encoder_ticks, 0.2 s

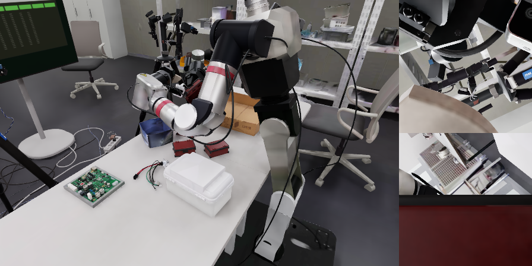R joints -50 -29 32 -80 -113 83 -53, 256 45 316, -50 83 -24, -40 -47 -79, 73. L joints -17 37 3 -106 -65 -63 98, 357 111 378, 28 -95 -12, 36 22 -91, 45. Camera -332 924 745, 46 -71 -53, -84 -54 0
1480,1721,2410,1138,759,2997,1449,73,1854,2470,2086,841,1311,1335,3164,45

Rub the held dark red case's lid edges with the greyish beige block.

1431,1698,2468,1137,772,2978,1750,32,1884,2495,2090,683,1237,1377,3160,0
